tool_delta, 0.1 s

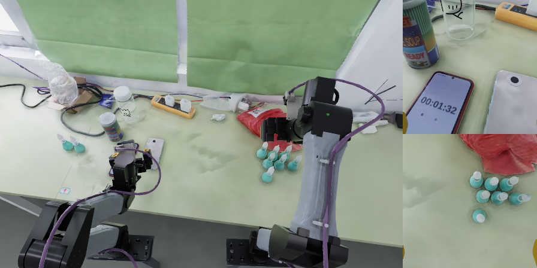R 248 547 382, 0 88 48, 100 2 -3, 93. L -260 770 442, -15 39 91, 99 -1 17, 92. Camera 871, 1 82 57, 100 -1 0

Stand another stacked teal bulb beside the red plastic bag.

R500500500 L499462507508499498501
